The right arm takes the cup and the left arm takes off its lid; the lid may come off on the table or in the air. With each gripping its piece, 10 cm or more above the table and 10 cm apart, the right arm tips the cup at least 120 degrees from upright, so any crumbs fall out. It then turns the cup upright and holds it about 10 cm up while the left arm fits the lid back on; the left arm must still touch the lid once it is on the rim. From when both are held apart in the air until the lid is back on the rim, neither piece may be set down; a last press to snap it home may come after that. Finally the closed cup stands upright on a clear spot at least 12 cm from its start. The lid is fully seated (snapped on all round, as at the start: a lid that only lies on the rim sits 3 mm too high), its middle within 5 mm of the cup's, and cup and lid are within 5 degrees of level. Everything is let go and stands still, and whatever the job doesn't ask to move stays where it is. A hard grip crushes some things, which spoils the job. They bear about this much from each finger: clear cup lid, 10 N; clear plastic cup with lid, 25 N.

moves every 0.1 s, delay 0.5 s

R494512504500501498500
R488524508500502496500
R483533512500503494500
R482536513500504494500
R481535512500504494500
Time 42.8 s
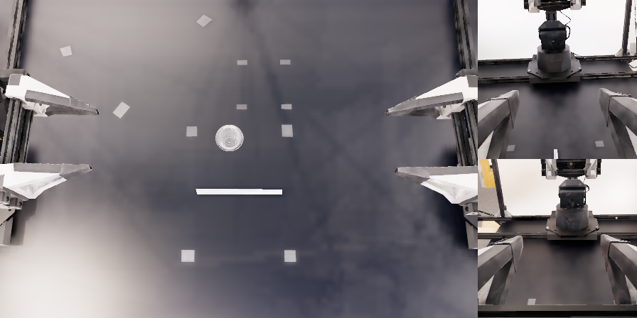C575 R538622285400493496496501600061 L457627287600498497497501400060

R488524508499502496500
R488524509499502496500
R486528511500503496500
R483534512500504495500
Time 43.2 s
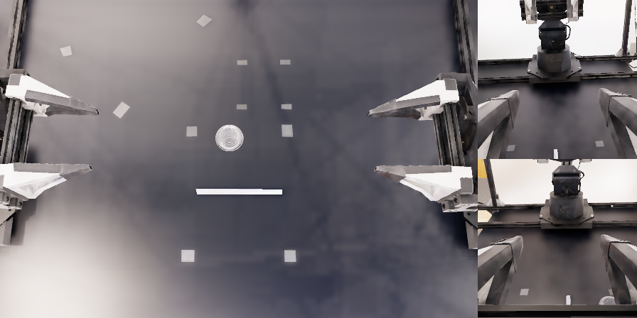C575 R534631288400498499499501600061 L457627287600498497497501400060

R489523509500503497500
R488522508499502497500
R485526511499503496500
R482531513500504495500
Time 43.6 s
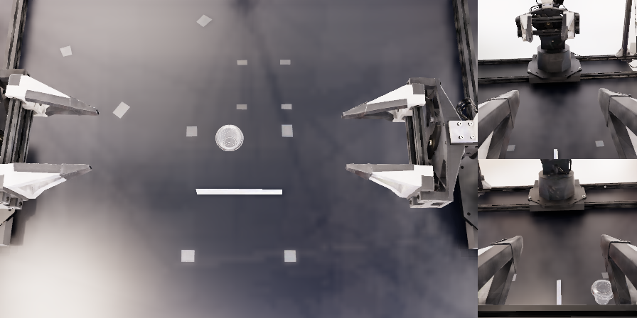C575 R529641291400505502502500600061 L457628287600499497497501400060

R487518509500503498500
R486517509500503498500
R483521511500503498500
R480527513500503497500
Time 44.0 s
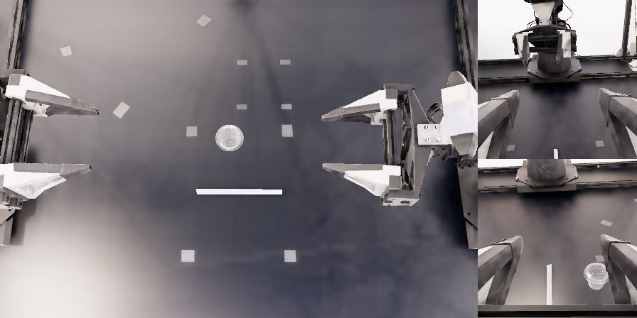C575 R524652294401511505505500600061 L457628287600499497497501400060

R485516510
R485516510500503499500
R483522511500503497500
R482525512500503497500
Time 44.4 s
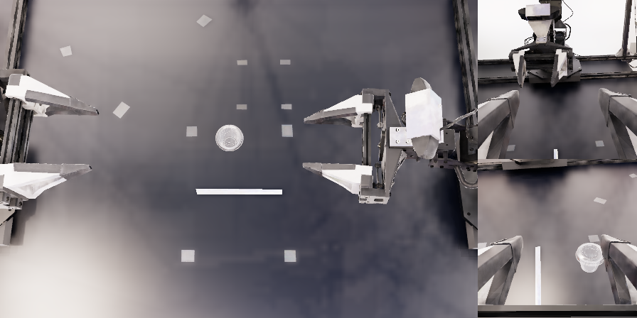C575 R520661297402517508509500600061 L457628287600499497497501400060

R486516510500503498500
R488512509500503499500
R488511507501502499500
R489510506
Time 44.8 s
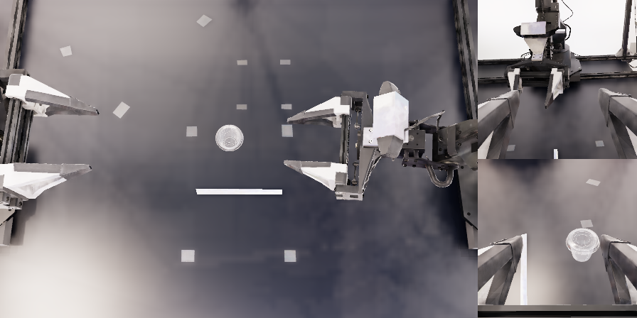C575 R514673301404524512512500599061 L457628287600499497497501400060

R490506506500502500500
R492504506
R493503505
R493501504501501501500
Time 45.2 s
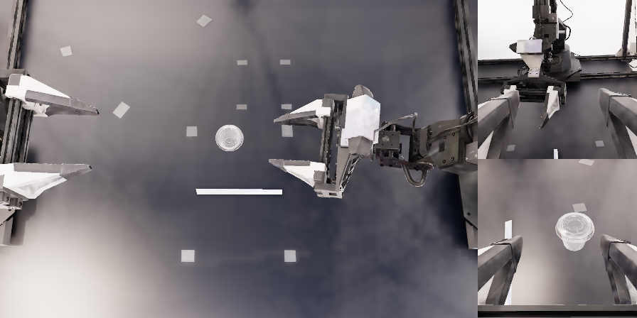C575 R510682304405529515515499599061 L457628287600499497497501400060

R494500504
R493499504500501501500
R494499504
R495497504
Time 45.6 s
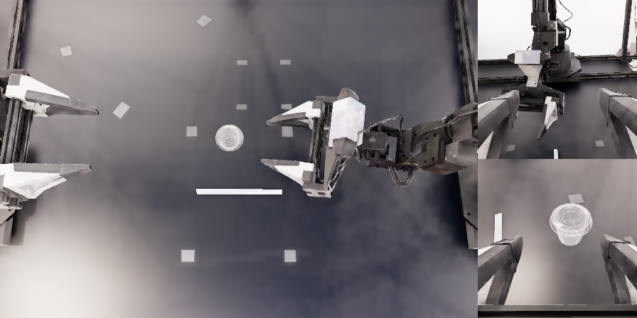C575 R508686306406531516516499599061 L457628287600499497497501400060

R497495503
R497493502
R497493501
R497492501
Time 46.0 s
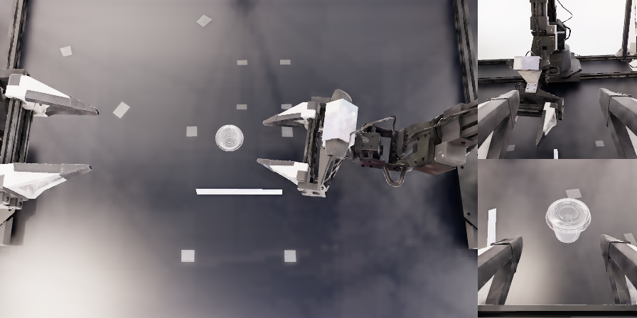C575 R506690307407533517517498598061 L457628287600499497497501400060

R498492501
R498492501
R498493501
R498494501
R499496500
R499498500
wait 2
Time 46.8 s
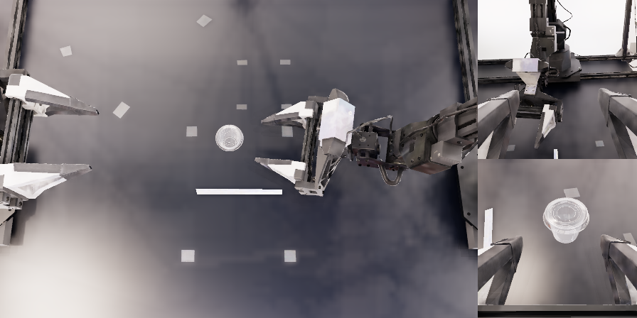C575 R505690307407533517518498598061 L457628287600499497497501400060

hold
R494511502
R489523504
R492522504
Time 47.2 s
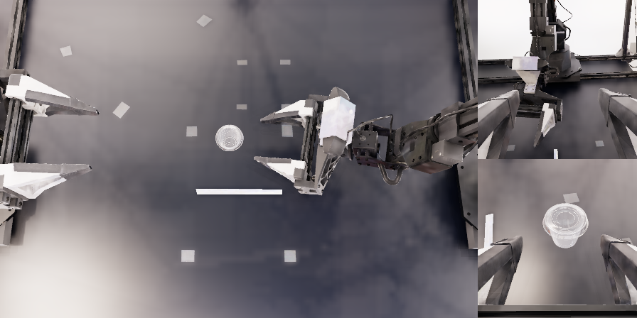C575 R505689308407532517518498598061 L457628287600499497497501400060

R491522504
R488521503500501498500
R488522503
R493516501
R494513500
R493512500
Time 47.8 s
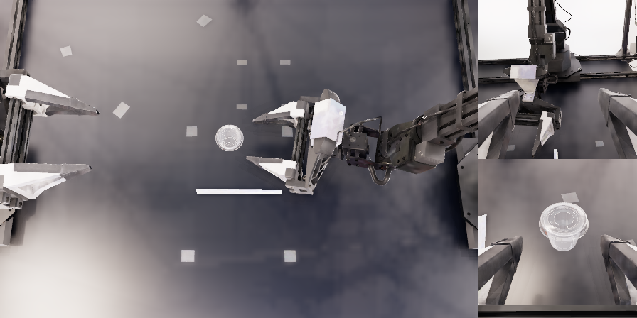C575 R502693309406530518518498598061 L457628287600499497497501400060

R493512500
R493511500
R494511500
R495511500
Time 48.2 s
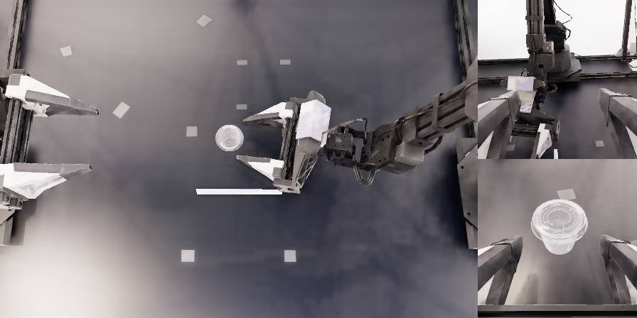C575 R498697311407531519520499598061 L457628287600499497497501400060

R495512499
R496510499
R499509499
R501507498
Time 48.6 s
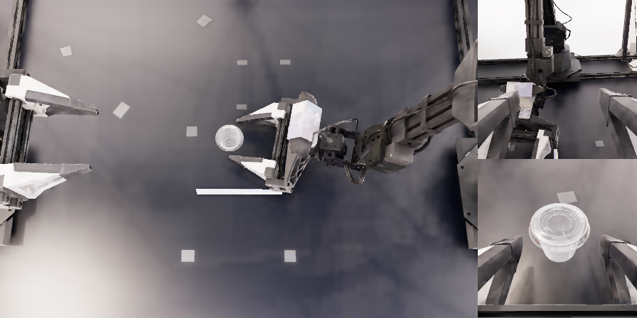C575 R494699311407530519520499598061 L457628287600499497497501400060

R502508499
R501506498
R501506498
R501505498
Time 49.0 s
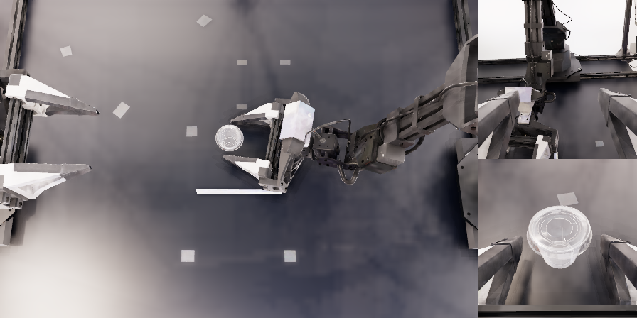C575 R492700312407530519520499598061 L457628287600499497497501400060

R501503499
hold
hold
hold
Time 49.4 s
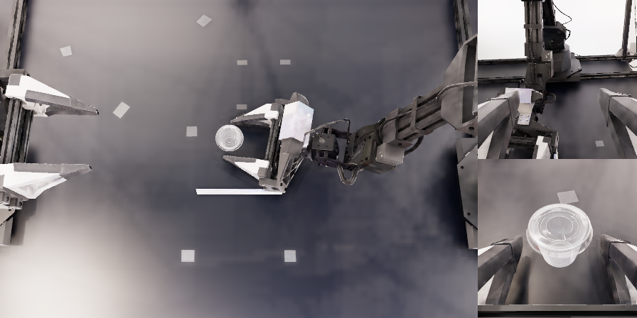C575 R492701312407531519520499598061 L457628287600499497497501400060

hold
hold
hold
R500501499500500500494
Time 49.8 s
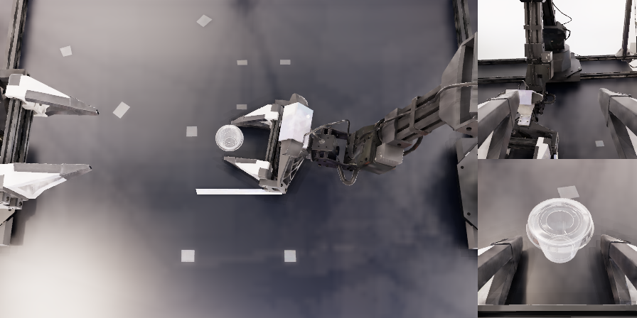C575 R493702311407532519519498598061 L457628287600499497497501400060

R500502499500500500494
R500501500500500500488
R499500500500500501488
R499500500500500501488
R499500500500500500488
R500500500500500500488
R500501500500500500488
R500501500500500500488
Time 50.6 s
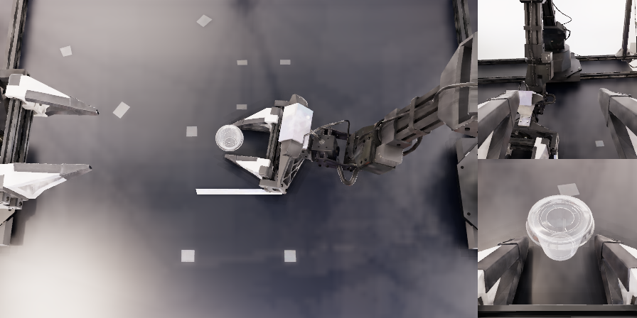C575 R493702311407532519519498598049 L457628287600499497497501400060

R500501500500501500489
R500500500500500500494
R500499499500500500494
R500492498500499500494 L507510501500500503500
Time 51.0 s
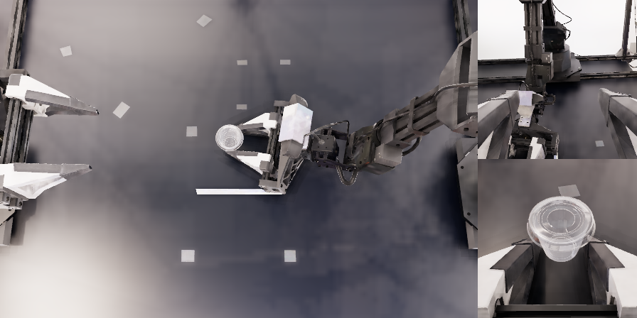C575 R492702311407531519519498598032 L457628287600499497497501400060

R500483498500497500504 L513520502500500505500
R501471493500495500500 L519529503501499507500
R502460489500494501500 L521533502501499508500
R503459488500495501500 L520533501500500508500
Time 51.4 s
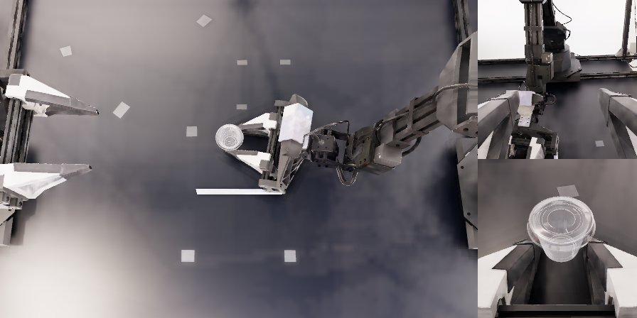C575 R492702311407531519520498598031 L457628287600499497497501400060

R504461482500495501500 L520532502500500508500
R505463475499494501500 L521532503501499508500
R505467471499493501500 L521527503501499507500
R505471466499493501500 L522525502500499506500
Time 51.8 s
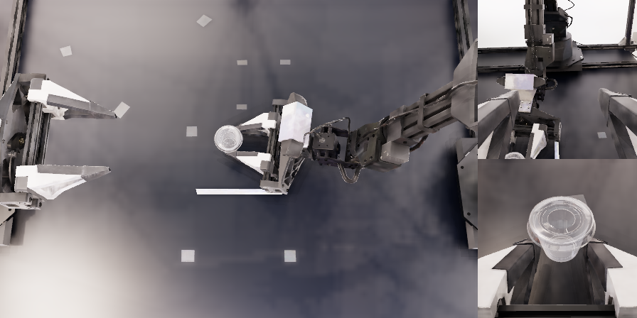C575 R492699310407532516516498599031 L461633287600503497497501400060

R505475466499494500500 L522524502500500505500
R505478467499494500500 L521521502501500505500
R504483477500496501500 L515513502
R504491489 L513508501501500502500
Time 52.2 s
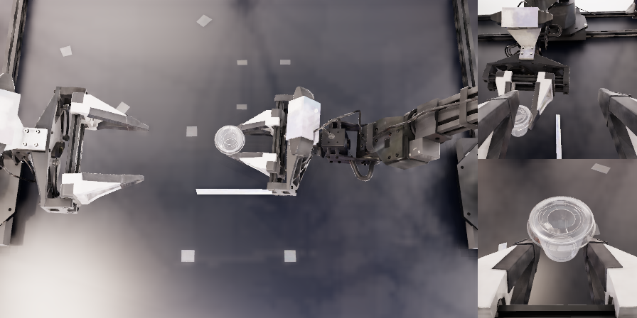C575 R493685303406532509509497600031 L469647288599517498498500400060

R502495496 L512508501500500501500
R502496498 L511507501500500501500
R502496499 L510505501501500501500
R502496498 L508503501
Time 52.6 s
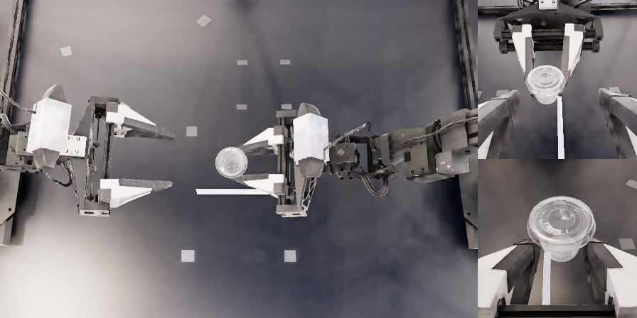C575 R494678292405532502501498600031 L476658289597526499498500400060

R501495498 L507501501500499500500
R501498498 L507499501
L507500500501500500500
L507500499
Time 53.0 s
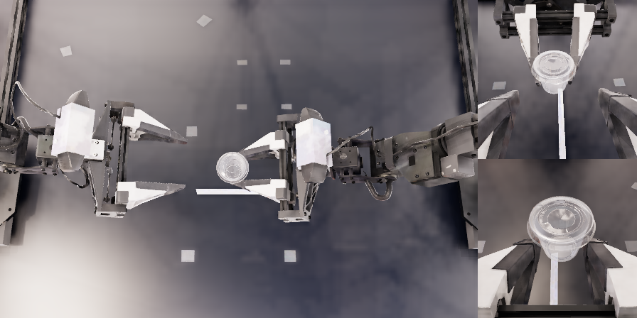C575 R494677291405532501501498600031 L479663289595530499499500400060

L506498499
L504496498
L503494498
L502493498
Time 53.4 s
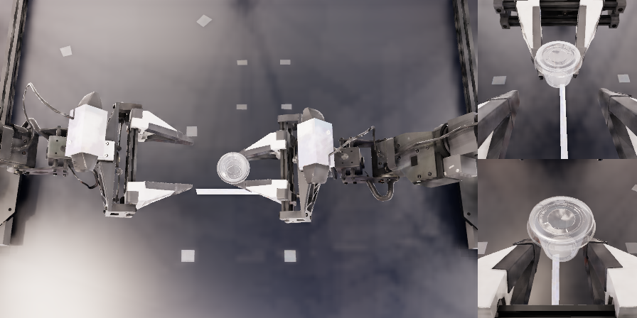C575 R495676290405531501500498600031 L481666290595533500500500400060

L502492498
L502493498
L502493498
L502493499
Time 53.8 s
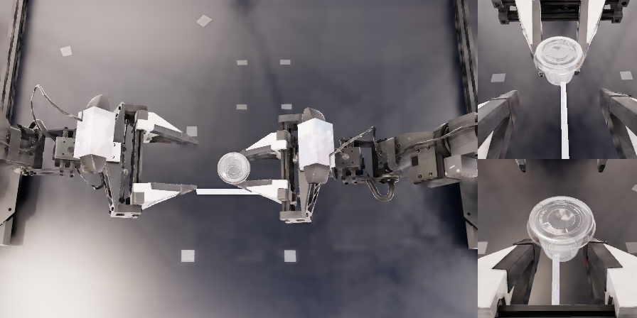C575 R495676290405531501500498600031 L482668290594534500500500400060

L501496499
hold
hold
hold
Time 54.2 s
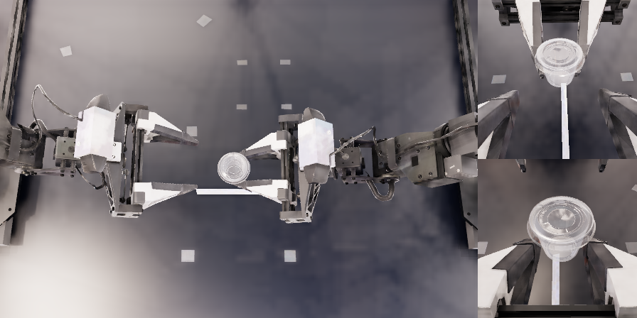C575 R495676290405531501500498600031 L483667290594533500500501400060

hold
hold
L510504500500500501495
L519507500500500500495
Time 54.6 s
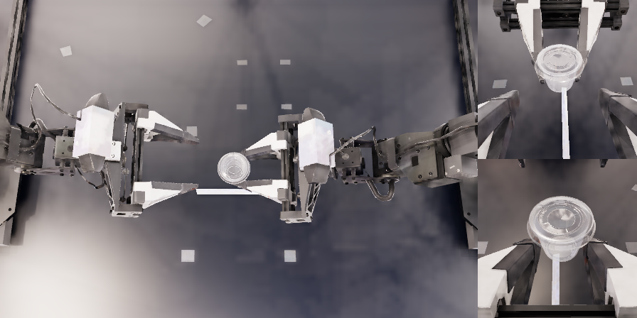C575 R495676290405531501500498600031 L483666290595532500500501400060

L521510500
L514508500
L512506500
L512505501
L512505501
L510504500
L509503500
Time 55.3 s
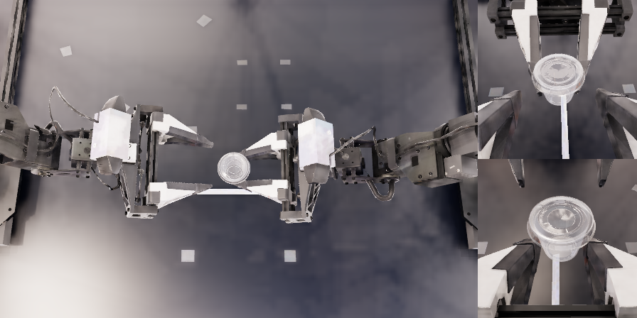C575 R495676290405531501500498600031 L488668290595531500499501400056

L508504500
L508504500
L507504501
L505503501
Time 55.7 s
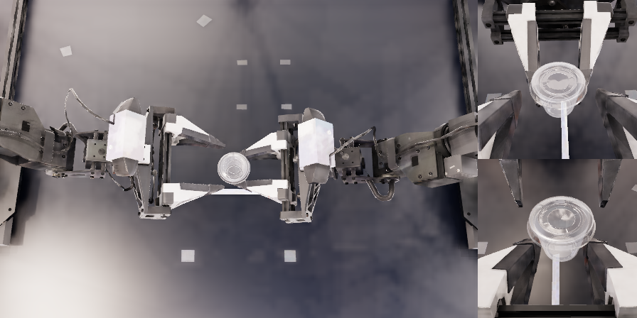C575 R495676290405531501500498600031 L492669290595531500499501400056

L502503501
L500503501
L500503501
L500503501
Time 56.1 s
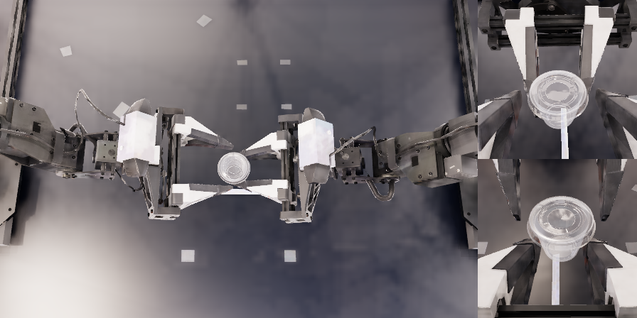C575 R495676290405531501500498600031 L495669290595531500499501400056

L500502501
hold
hold
hold
L500501501
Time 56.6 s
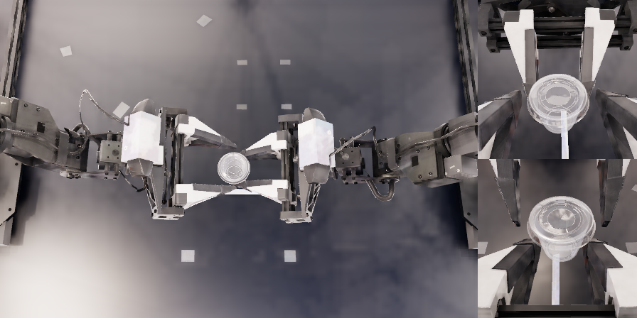C575 R495676290405531501500498600031 L496669290595531500499501400056

L502501501
L501501500500500500495
L501500500500500500495
L500499501500500500494
L500499500500500500494
L500499501500500500494
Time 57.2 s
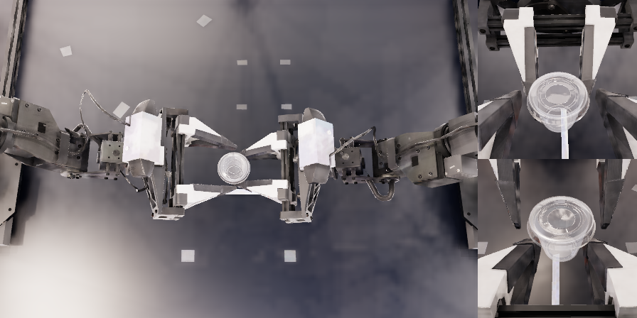C575 R495676290405531501500498600031 L496670290595532500499501400056

hold
hold
hold
hold
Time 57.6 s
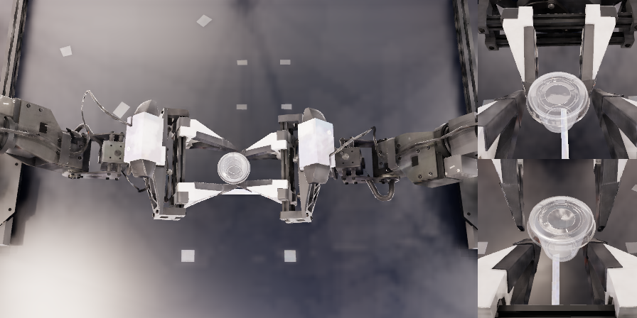C575 R495676290405531501500498600031 L496670290595532500499501400051

L500499500499500500495
L500500500500500500495
L500500501500500500494
L500499501500500500507
hold
L500497503
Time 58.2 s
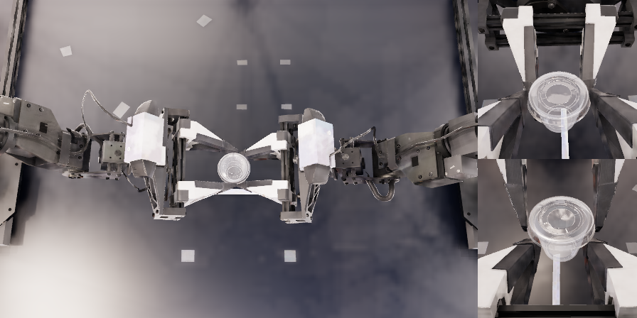C575 R495676290405531501500498600031 L496670290595532499499501400046

L500495506
L500494509504499499500
L500491509508499499500
L500491506512499499500
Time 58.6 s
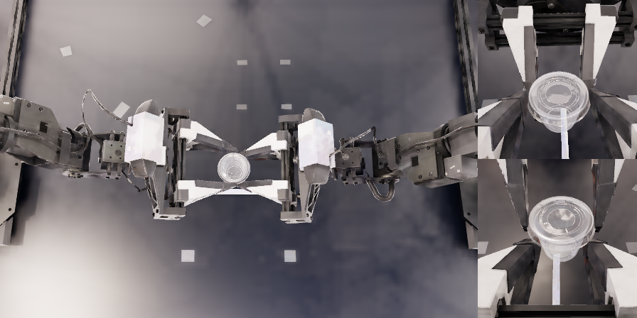C575 R495676290405531501500498600031 L496670290595533499499501400045

R500500497 L500491503515499499500
R501502495 L501491498516499498500
R501502495 L501492495516499499500
R500501496 L501489495509499499500
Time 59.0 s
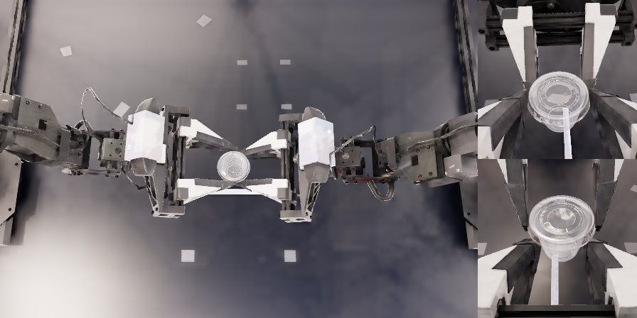C575 R495676291405531501501498600031 L496670290594533499498502400045

R501501497 L501485495503499499500
L499483499492499499500
L498481500483499499500
R500501503 L492484501479500499500
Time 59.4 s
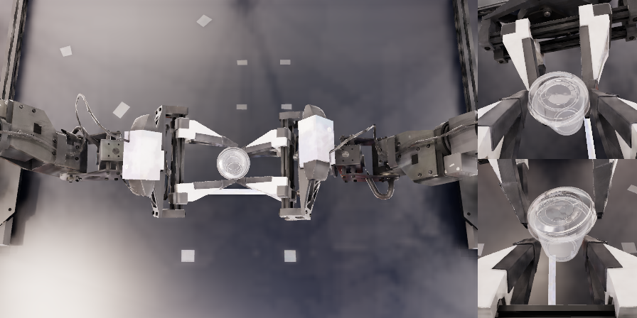C575 R495676291405531502501498600031 L496668291594532506497524403045

R500501503 L487486501479501499500
R500499503 L489493500488501500500
R500501503 L492502499497501502500
R500500503 L495506498
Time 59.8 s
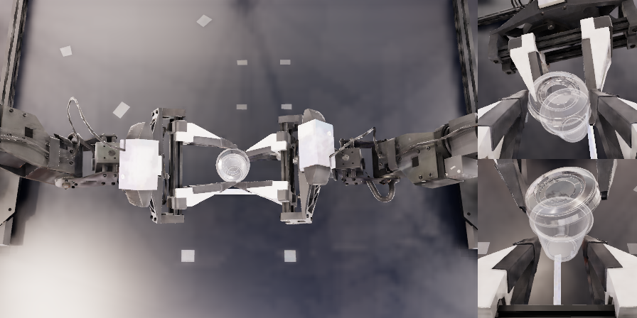C575 R495676290405531500500498600031 L496663289594532506499522403045

R500501502 L496506498
L497505498
L497506498
L497505498
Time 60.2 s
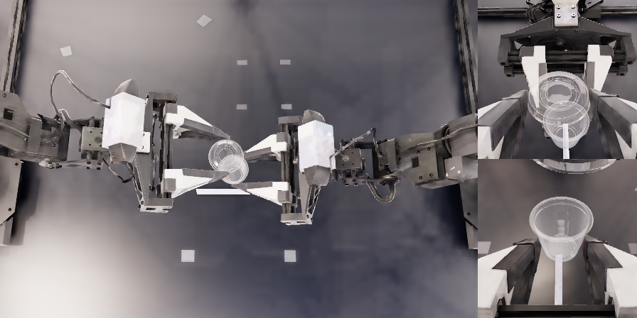C575 R495676290405531500499498600031 L494657291595530501501500400045

L498504498
hold
hold
hold
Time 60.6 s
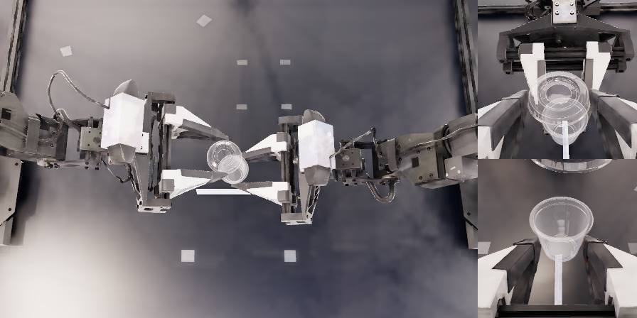C575 R495676290405531500500498600031 L493658290595531500500501400045

hold
R500494501 L489500499
R500488501 L478499498
R500480500 L463497497
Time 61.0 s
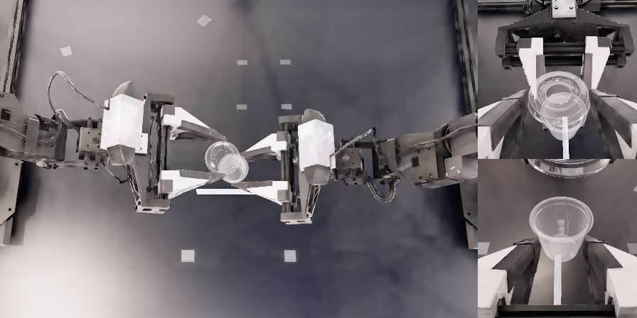C575 R495676290405531501500498600031 L493659290595532500500500400045

R499474499 L454496497
R498479498485505501500 L448498497
R497485499469511501500 L447499497
R496489499455516502500 L447500497
R496490498447518502500 L447501497
R496490498444519503500 L466503498
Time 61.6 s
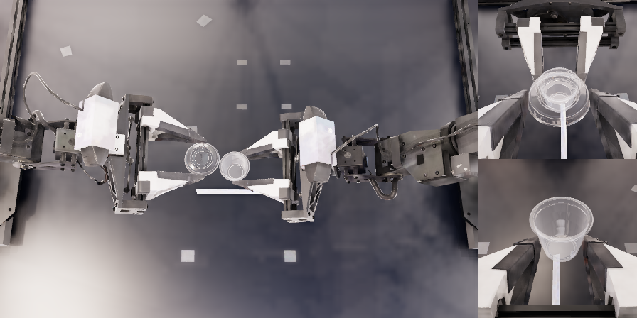C575 R495673290406533501500498600031 L484658290595532500500500400045

R496490499444519502500 L485505499
R496489499444520502500 L497505500
R496490499444520502500 L500504500
R496490499445519503500 L500504500
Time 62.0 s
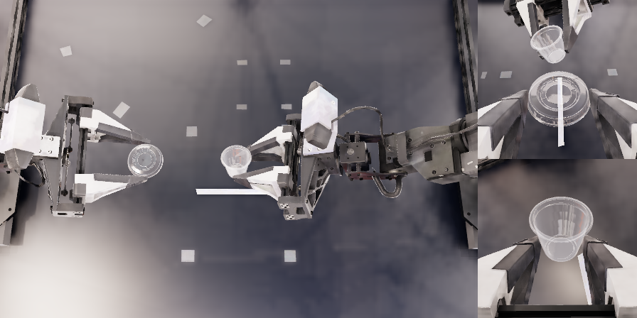C575 R496672291406534502516540590031 L465656289595531500500501400045

R496490499445519502500 L501504500
R496491499445519502500 L501504500
R496490499445520502500 L501503500
R496490499448518502500
